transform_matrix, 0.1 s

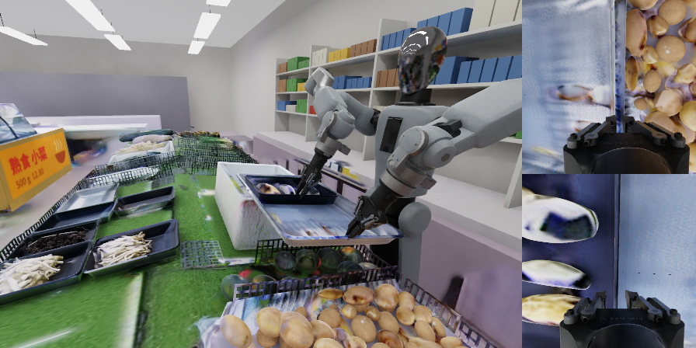R 502 9 240, 38 -17 -91, 5 98 -17, 27. L 502 303 231, 30 -35 -89, 12 94 -33, 10. Camera 929 792 593, -31 -90 -29, -95 33 0
right matrix: -0.924 0.048 0.378 0.502 -0.019 0.985 -0.172 0.009 -0.381 -0.167 -0.909 0.240; gripper: 0.027
left matrix: -0.946 0.119 0.303 0.502 0.005 0.936 -0.351 0.303 -0.325 -0.330 -0.886 0.231; gripper: 0.010

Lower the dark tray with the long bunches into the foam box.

right matrix: -0.925 0.049 0.376 0.501 -0.017 0.985 -0.171 0.008 -0.379 -0.164 -0.911 0.232; gripper: 0.028
left matrix: -0.946 0.119 0.302 0.502 0.006 0.936 -0.351 0.303 -0.325 -0.330 -0.886 0.231; gripper: 0.000
